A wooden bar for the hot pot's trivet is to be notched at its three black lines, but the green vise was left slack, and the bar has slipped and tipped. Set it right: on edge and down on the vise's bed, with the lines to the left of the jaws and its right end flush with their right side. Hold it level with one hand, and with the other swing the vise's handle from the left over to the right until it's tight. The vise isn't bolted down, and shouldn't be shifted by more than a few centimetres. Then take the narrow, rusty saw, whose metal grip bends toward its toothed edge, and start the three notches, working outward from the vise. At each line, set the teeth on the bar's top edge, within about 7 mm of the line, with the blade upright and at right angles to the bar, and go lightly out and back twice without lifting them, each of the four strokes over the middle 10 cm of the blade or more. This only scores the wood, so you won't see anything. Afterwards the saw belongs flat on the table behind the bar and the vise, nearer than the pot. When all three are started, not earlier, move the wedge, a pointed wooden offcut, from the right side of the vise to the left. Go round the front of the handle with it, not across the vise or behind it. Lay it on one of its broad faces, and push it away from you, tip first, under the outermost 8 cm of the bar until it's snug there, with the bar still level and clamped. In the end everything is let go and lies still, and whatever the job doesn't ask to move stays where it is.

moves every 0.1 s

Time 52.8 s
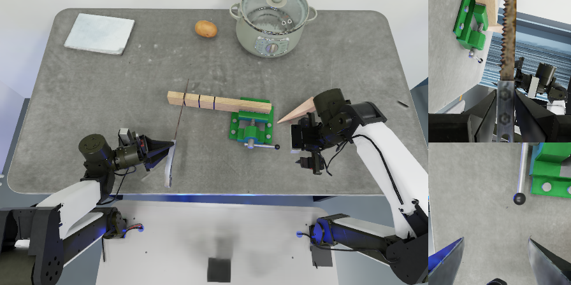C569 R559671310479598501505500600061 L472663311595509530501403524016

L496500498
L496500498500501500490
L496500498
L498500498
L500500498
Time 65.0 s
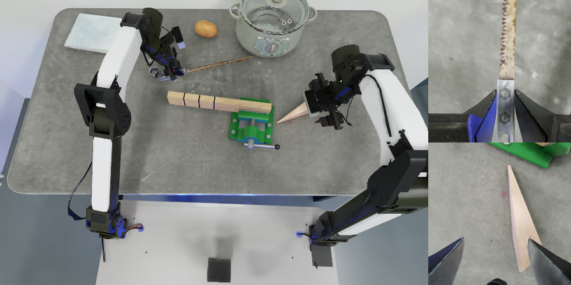C569 R576670342491599509479490597061 L471683385542590507529494404016

R510499517502494497500 L500520508503503504490
R510499517502495497500 L501517507502502502490
R510499517502495497500 L501519505501502502490
R509500515501496497500 L501519503
R508500512501497497500 L500516502500501502490
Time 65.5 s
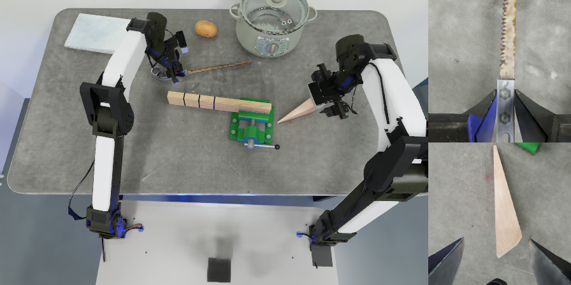C569 R579670349493599511472488595061 L472688388540591510526500403016

R506500507 L500513501
R505500506500498498505 L501512500
R505500506500498499505 L501513500
R505500507 L501515499
R505500507500498498500 L501515499
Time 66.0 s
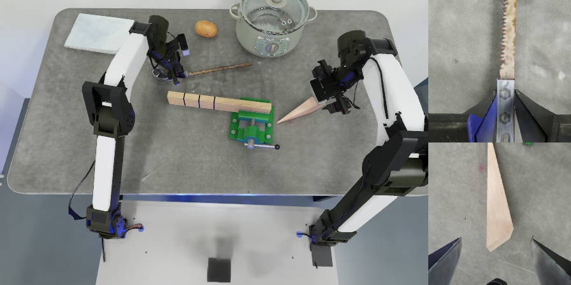C569 R581669353495599512469487594066 L472692389539592511525501403016

R505501506 L501514499
R503501503 L501510499
R502500501 L500508499
R502500500 L500507498
R502501500 L500507498
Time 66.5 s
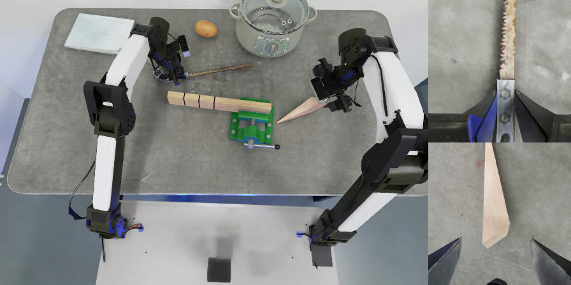C569 R582669354495599512468487594066 L472693389539592511525501403016

R502501500 L500506498
R502501500 L500506498
L500505498
L500504498
L500502499
hold
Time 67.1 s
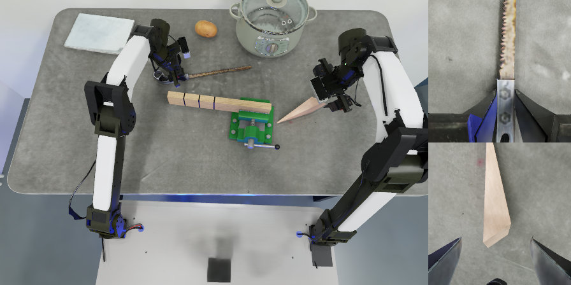C569 R582669354496599512467488594066 L472695388539592510525499403016

hold
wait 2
R499509502 L500499500500501500524
R497518503501498500500 L500500500500501500524
R497527504 L500500499500500500519
R496529506
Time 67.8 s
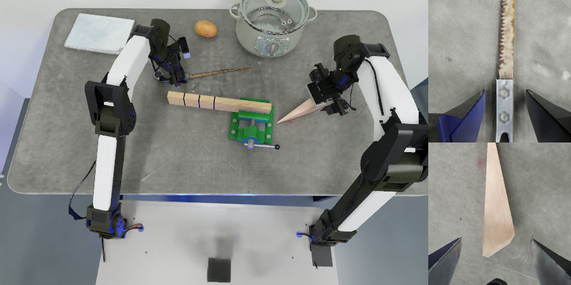C569 R582676355496599511466488593066 L472695388538592509525499403039

R497525506 L496491498
R497520505 L493480496
R498513503 L486471491500498500500
R498510502 L481468487500495500500
R498506501 L483476489500495500500
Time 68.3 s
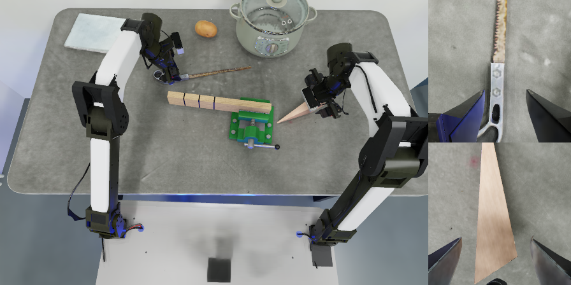C569 R581684356496599512466487593066 L467685385538592511528500404039

R498504500 L482482486500491500500
R499502499 L476485481499486500500
R499502499 L479485486500486500500
R499502500499500501460 L477484487502485500500
R499502500500500501460 L476487481500483500500
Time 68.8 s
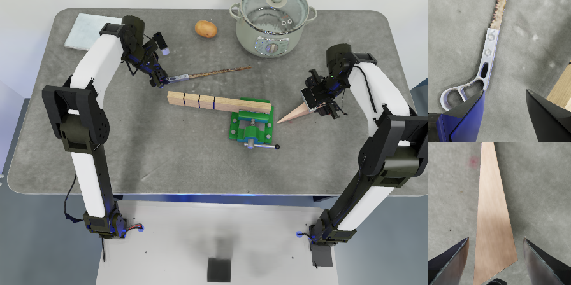C569 R581684356496599512466487593052 L458680377536592515544498410039

R499501500500500501460 L481487485501486500500
R499500500500500500468 L481488484501485501500
R499500500500500500468 L481490477500482501500
R499500500500500500468 L485491482500486501500
R499491497 L486492481501485500500
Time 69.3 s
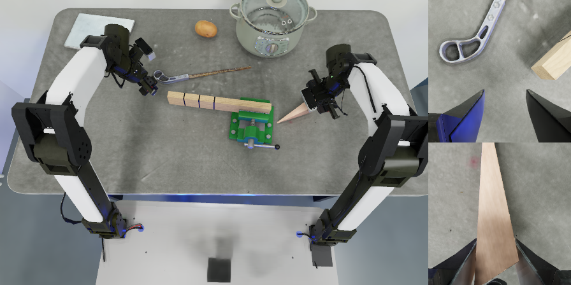C569 R581685356496599512466488593032 L450675367530593522563497423039

R499483495 L486495473501483500500
R499483496 L489494478501485501500
R500479496 L490495480502485501500
R500475493 L489497473501483501500
R500476494 L491496477501485501500
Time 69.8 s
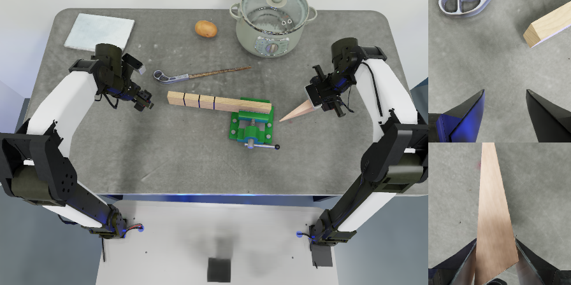C569 R581675354496599512466487593032 L444674352523593527581497441039

R500487496 L491495477501485501500
R500496498 L489497471501483501500
L491496476501485500500
L491496477501484500495
L489497471501482501495
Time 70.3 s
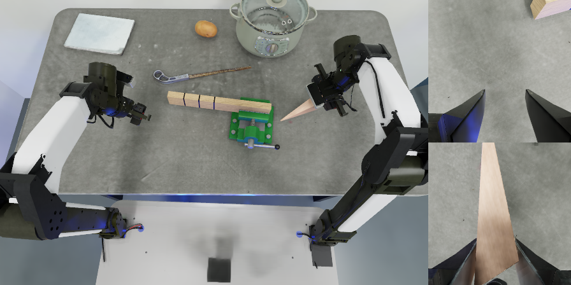C569 R581674353496599512466488593032 L440673339515594531592497462037

L490497475501485501500
L491497474501485501500
L490497470500484501500
L490497474500485501500
L491498478500487501500
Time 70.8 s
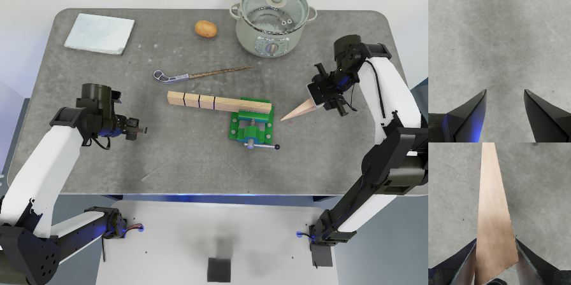C569 R581673353496599512466487593032 L436672326507594533599498483035

L492498480500488501500
L493497482501489501500
L494498485501491501500
L494499488500493501500
L495499492500495501500
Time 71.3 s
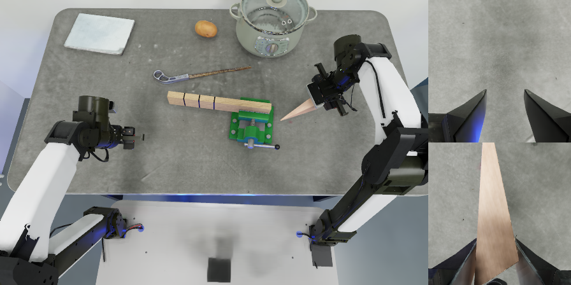C569 R581673353496599512466487593032 L434672319503595533600498496035

L496498493501495501500
L496498493501495502500
L495498493501495502500
L495499493501495501500
L495499493501495501500
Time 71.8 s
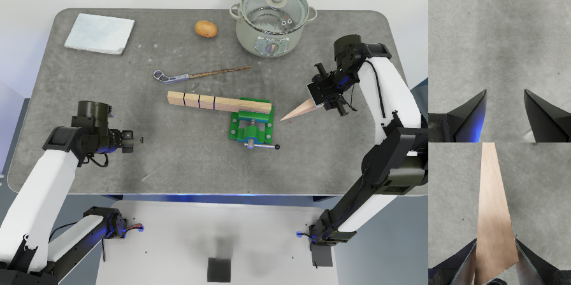C569 R581673353496599512466487593032 L433672316501595532600498501035

L496499495501497501500
L497498498
L497498500
L497498500
L497498500
L497498500
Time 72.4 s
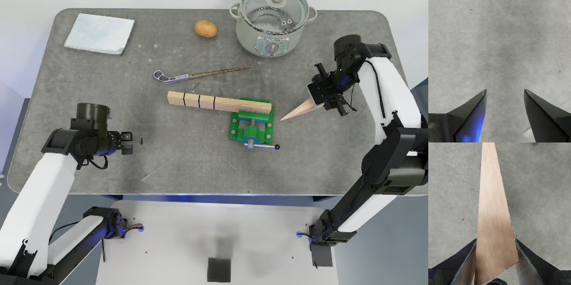C569 R581673353496599512466487593032 L433672315501595533600499503035

L498499500
hold
hold
hold
hold
R504501490498504500490
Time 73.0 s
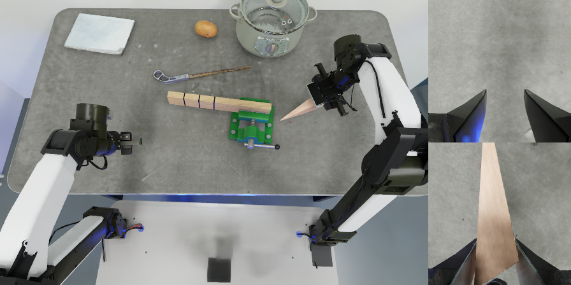C569 R581673353496599512466487593032 L432671315499594533600499503035

R509501480497507500490
R513502469496511499490
R516503465495513498490
R516502465495513498490
R514502464494513498490
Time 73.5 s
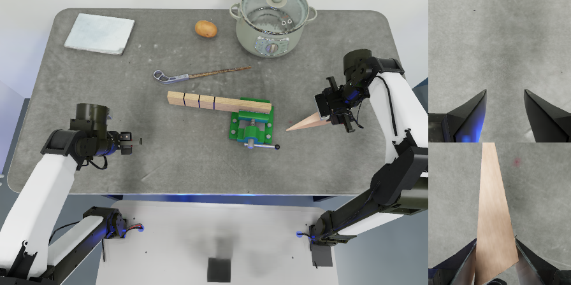C569 R587673338499600507483493598032 L432671315499594533600499503035

R513503462494513498490
R513503461494514499490
R508502475496509499490
R503502474495510499490
R500503467494512500490
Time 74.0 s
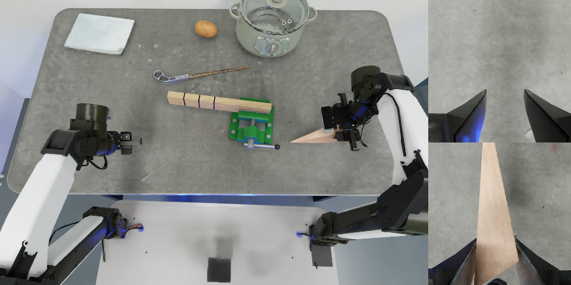C569 R590673324502600499501501600032 L432671315499594533600499503035

R500502463494514500490
R496502463494514500490
R492502462493515500490
R490502464493514500490
R486502465493515501490
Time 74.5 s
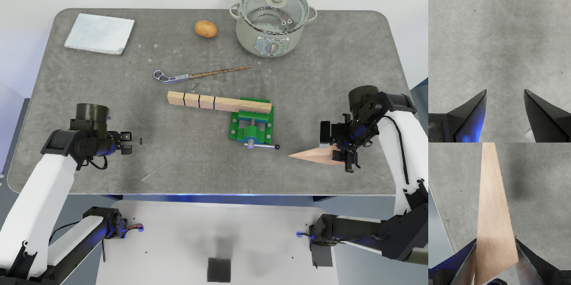C569 R587673309501600492520508598032 L432671315499594533600499503035

R482502465493516501490
R482502468494514502490
R478501471493515502490
R473501472493517503490
R476501478494515503490
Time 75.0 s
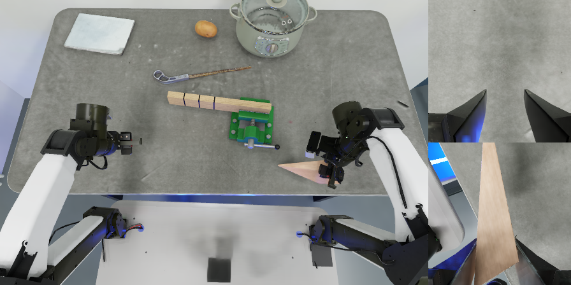C569 R577673295496599483541517589032 L432671315499594533600499503035

R474501481494516503490
R469502482493517504490
R473501485494515504490
R471501488494515504490
R466501490494517504490
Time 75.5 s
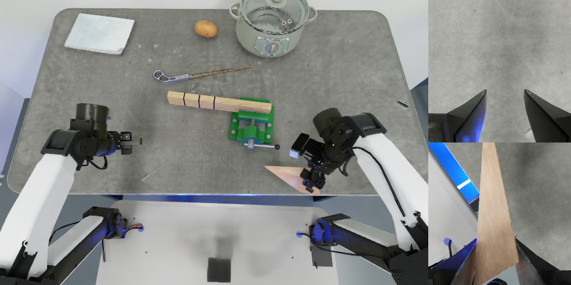C569 R565673289488597477559525577032 L432671315499594533600499503035

R469501492495515504490
R469501494495516504490
R465502495494517504490
R469502496495514504490
R468501498495515505490
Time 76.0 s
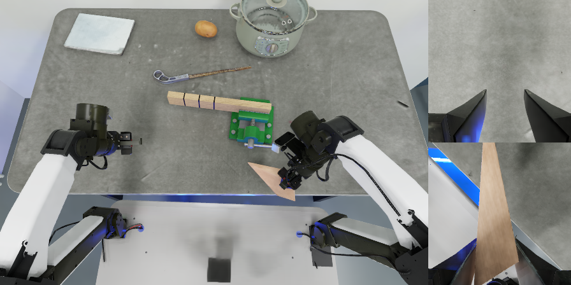C569 R549674287476594474573535559032 L432671315499594533600499503035

R464501499495517506490
R469501500496514505490
R469501502497515505490
R465502503496518506490
R471501504497514506490
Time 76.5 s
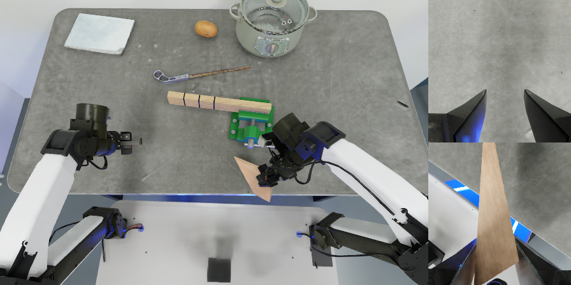C569 R535674287464590476582543538032 L432671315499594533600499503035

R470501506497515506490
R465502508497517507490
R471501507498513506490
R471500510499514506490
R466501511498517507490
